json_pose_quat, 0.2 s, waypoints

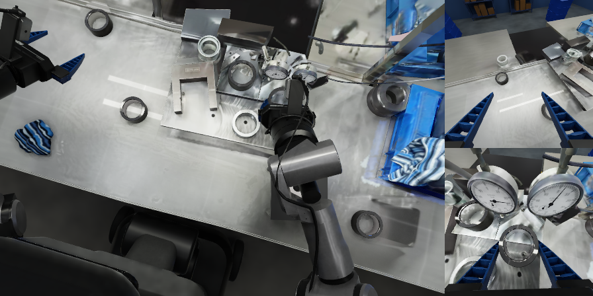R 480 -212 127, 64 16 -75, 25 -97 0, 73. L 433 325 230, 78 -20 -59, -26 -96 -3, 101. Camera 225 -126 881, 13 4 -99, 28 -96 0
{"right": {"position": [0.480, -0.212, 0.127], "rotation": [0.044, -0.928, -0.115, -0.351], "gripper": 0.073}, "left": {"position": [0.433, 0.325, 0.230], "rotation": [0.049, 0.883, -0.123, 0.451], "gripper": 0.101}}

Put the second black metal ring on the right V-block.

{"right": {"position": [0.483, -0.212, 0.129], "rotation": [0.044, -0.927, -0.116, -0.354], "gripper": 0.032}}
